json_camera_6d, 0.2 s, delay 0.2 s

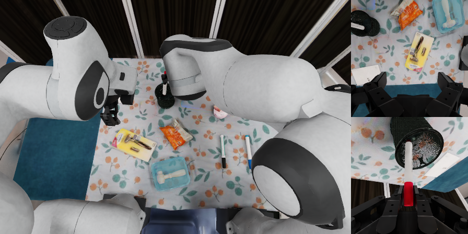R -36 -173 844, -54 -14 83, -78 47 -42, 15. L -177 -26 640, 2 38 92, -8 92 -38, 85. Camera 890, -2 -35 -94
{"right": {"position": [-0.036, -0.173, 0.844], "rotation": [0.331, 0.872, 0.361, -0.776, 0.469, -0.421], "gripper": 0.015}, "left": {"position": [-0.177, -0.026, 0.640], "rotation": [0.997, 0.067, -0.047, -0.080, 0.922, -0.380], "gripper": 0.085}}

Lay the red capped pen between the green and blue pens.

{"right": {"position": [-0.029, -0.214, 0.746], "rotation": [0.320, 0.878, 0.356, -0.780, 0.458, -0.426], "gripper": 0.000}, "left": {"position": [-0.177, -0.026, 0.640], "rotation": [0.997, 0.067, -0.047, -0.080, 0.922, -0.380], "gripper": 0.085}}
